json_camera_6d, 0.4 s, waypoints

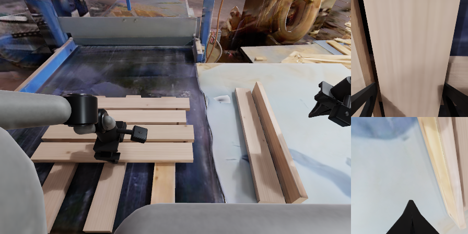R 433 -9 550, -23 56 80, -83 -54 13, 0. L -191 110 568, 1 65 76, 0 76 -65, 77. Base. Camera 505, 0 -70 -71
{"right": {"position": [0.433, -0.009, 0.550], "rotation": [-0.501, 0.634, -0.589, -0.834, -0.536, 0.133], "gripper": 0.000}, "left": {"position": [-0.191, 0.110, 0.568], "rotation": [1.000, -0.005, -0.003, 0.002, 0.756, -0.654], "gripper": 0.077}, "base": [0.000, 0.000, 0.000]}

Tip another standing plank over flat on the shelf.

{"right": {"position": [0.447, -0.005, 0.549], "rotation": [-0.501, 0.634, -0.589, -0.834, -0.536, 0.133], "gripper": 0.000}, "left": {"position": [-0.194, 0.109, 0.570], "rotation": [1.000, -0.003, 0.003, 0.004, 0.750, -0.661], "gripper": 0.078}, "base": [0.000, 0.000, 0.000]}
